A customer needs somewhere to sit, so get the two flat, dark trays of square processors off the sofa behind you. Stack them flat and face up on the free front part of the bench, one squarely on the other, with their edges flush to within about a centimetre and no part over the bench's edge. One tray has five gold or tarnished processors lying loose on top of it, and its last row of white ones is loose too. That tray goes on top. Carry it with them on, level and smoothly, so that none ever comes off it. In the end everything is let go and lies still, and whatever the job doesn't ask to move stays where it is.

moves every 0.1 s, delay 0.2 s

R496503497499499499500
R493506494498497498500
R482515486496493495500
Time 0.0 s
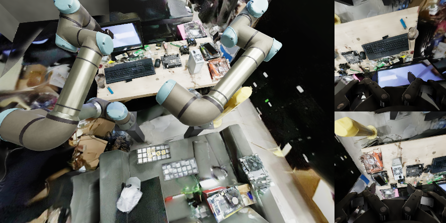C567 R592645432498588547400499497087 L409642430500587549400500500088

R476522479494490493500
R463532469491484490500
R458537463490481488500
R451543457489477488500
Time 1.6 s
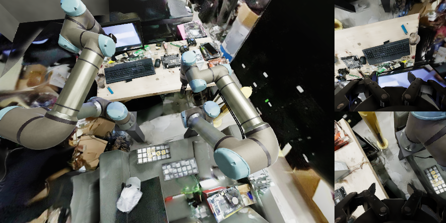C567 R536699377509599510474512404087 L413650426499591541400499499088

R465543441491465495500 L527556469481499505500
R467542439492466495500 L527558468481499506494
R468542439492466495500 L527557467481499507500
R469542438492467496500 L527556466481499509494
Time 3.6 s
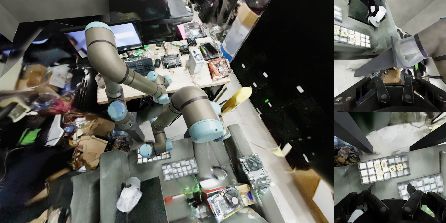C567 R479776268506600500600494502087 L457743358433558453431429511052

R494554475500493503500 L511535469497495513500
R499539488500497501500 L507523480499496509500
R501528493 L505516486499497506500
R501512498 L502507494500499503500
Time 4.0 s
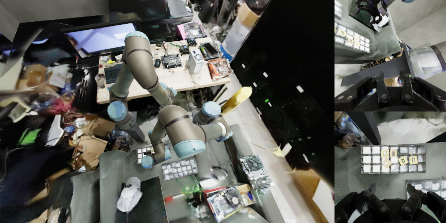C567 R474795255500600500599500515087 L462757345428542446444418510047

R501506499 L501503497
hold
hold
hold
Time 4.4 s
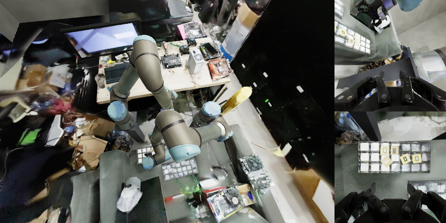C567 R475800254500600500599500516087 L462760343427539444447416510047

R500505499 L500504496500499502500
R500510499 L501509492499498503500
R499524499 L504522481499494509495
R499533499 L507532474498491512495
R499543499 L510547463498485519492
R500546499 L511555458497481521500
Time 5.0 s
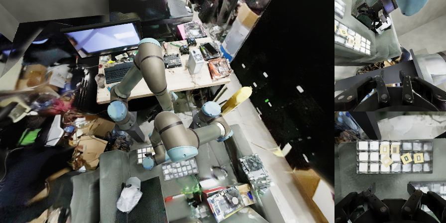C567 R475805254500600500599500516087 L463765339427534441452412508044

R500539499 L512564456498478524495
R501529500 L513566459498478524500
R500517502 L512558464499478521500
R499513504 L510547467499478518500
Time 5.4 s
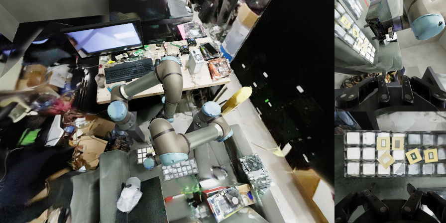C567 R474820254500600500599500516087 L467785324437514424476403502037

R498507507 L508543476499481512500
R498504510 L508549483499484509500
R498501513500499500500 L504555491500490505500
R498502516 L501558494500493504500
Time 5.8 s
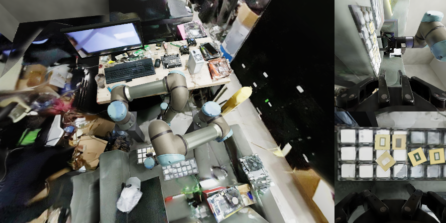C567 R474824256500600500599500516087 L472805313458501409497400500036

R497502520500498500500 L498545498500497502500
R496502523 L498531499
R497501521 L498512500
R498501517500499500500 L499506500
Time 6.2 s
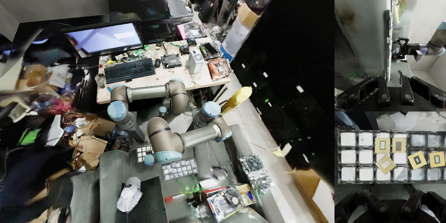C567 R473824261500600500598500518087 L472821311464500407500400500036

R499501510
R499501505
hold
hold
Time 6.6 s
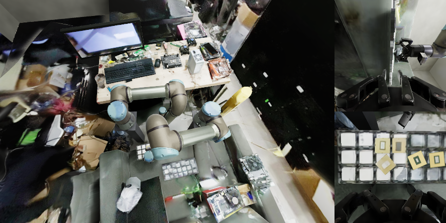C567 R473824266500600500598500519087 L472823311464500407500400500036

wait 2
R500495499 L503500496
R500489498 L507500492
R502473494 L509499486
R504462491 L508499484
R513458489 L506499483500500500495
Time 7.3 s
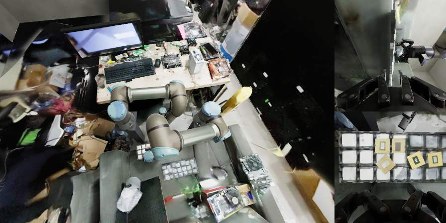C567 R473822266500600500598500519087 L473823309464500407500400500036

R520462490 L504499484500500499495
R536473490 L503499486500500500493
R545481490 L501499487
R561490489 L501499492500501500482
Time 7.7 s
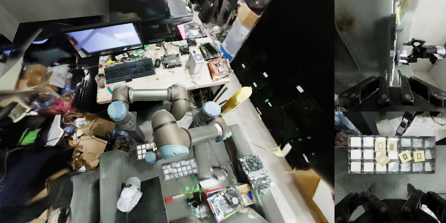C567 R478809263500600500598500519087 L475823304464500407500400500031

R567492488 L500499496500501500484
R572495481 L499498500500500500473
R570495474 L500498500500500500487
R564496462 L500496500500500500488
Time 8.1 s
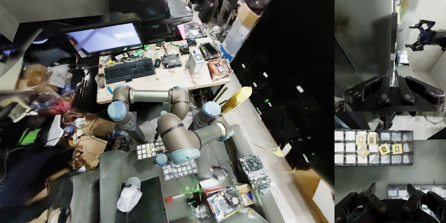C567 R503805258500600500598500519087 L476823301464500407500400500012

R559496454 L501494500500500500490
R547497443 L501490500500500500490
R540498438 L501487500500500500489
R527498442 L501481500
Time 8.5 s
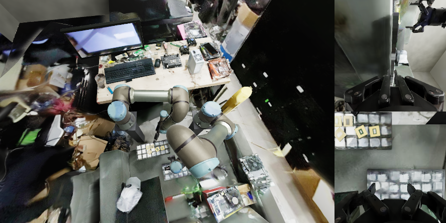C567 R522805245500600500598500519087 L475821301464500407500400500011

R521498450 L501477500
R512499466 L501479500
R509499476 L501484500
R504500490 L501491500
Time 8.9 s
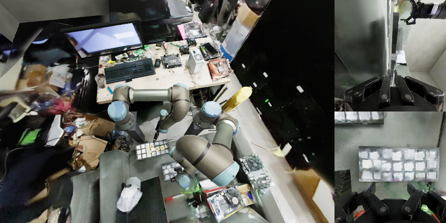C567 R532804226500600500598500519087 L475815301464500407500400500011

R502500495 L501495500
R501500500
hold
hold
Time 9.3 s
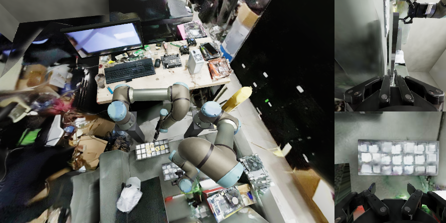C567 R534804222500600500598500519087 L476812301464500407500400500011

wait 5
R499504498
R499509498
R498523496
R499533496
R499537496
R499534498
R499525500
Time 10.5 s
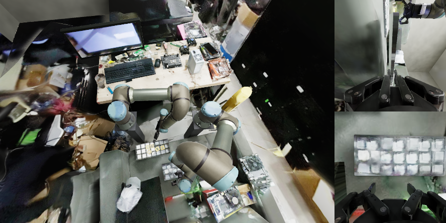C567 R533812220500600500598500519087 L476812301464500407500400500011

R499518502
R499509506
R498506509
R497503512501501500500
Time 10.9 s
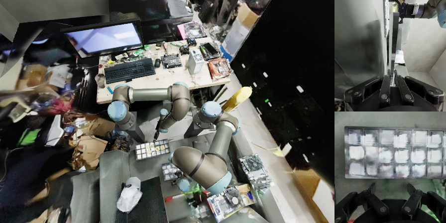C567 R533821220500600500598500519087 L476812301464500407500400500011

R497502514501502499500
R496502519500504499500
R496502523500505500500
R496502528500506500500
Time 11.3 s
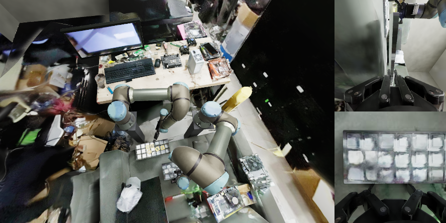C567 R532822224500600500598500517087 L476812301464500407500400500011

R497502531501506500500
R498503534500506500500
R499503534500505500500
R501503535500504500500
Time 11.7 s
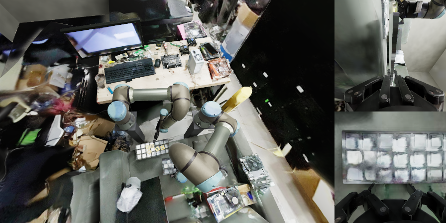C567 R531822234500600500599500511087 L476812301464500407500400500011

R503502534
R505503534
R504503534
R505503534501500499500
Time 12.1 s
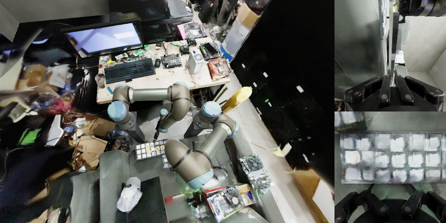C567 R531823246500600500600500506087 L476812301464500407500400500011

R505502534502500499500
R505502534
R504503534502499500500
R504503534502499500500
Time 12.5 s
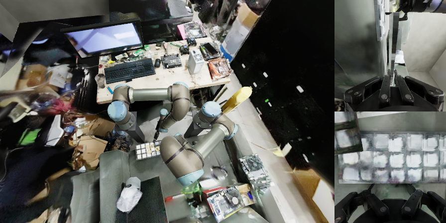C567 R533823259500600501600500506087 L476812301464500407500400500011

R505503534503498500500
R504502534
R503503534502498500500
R502502527
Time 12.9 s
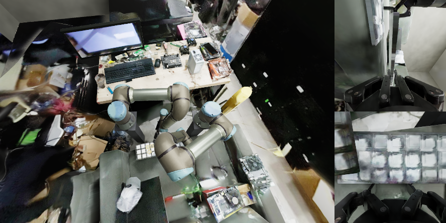C567 R535824269500600503600500508087 L476812301464500407500400500011

R502502520501498500500
R501501509
R501501505
hold
